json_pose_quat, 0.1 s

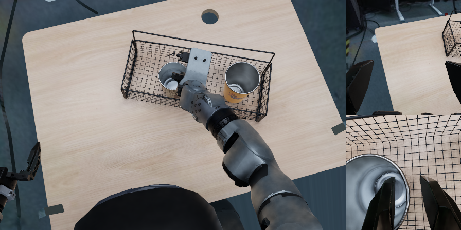R 397 -124 71, 60 -12 -79, -42 -89 -19, 25. L 281 262 211, 88 -29 -37, -31 -95 1, 82. Camera 99 -14 837, 27 -6 -96, -23 -97 0
{"right": {"position": [0.397, -0.124, 0.071], "rotation": [0.020, -0.917, 0.238, -0.320], "gripper": 0.025}, "left": {"position": [0.281, 0.262, 0.211], "rotation": [0.091, 0.819, -0.128, 0.552], "gripper": 0.082}}

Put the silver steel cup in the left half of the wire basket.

{"right": {"position": [0.402, -0.122, 0.076], "rotation": [0.028, -0.913, 0.239, -0.329], "gripper": 0.026}, "left": {"position": [0.282, 0.262, 0.211], "rotation": [0.091, 0.819, -0.129, 0.552]}}
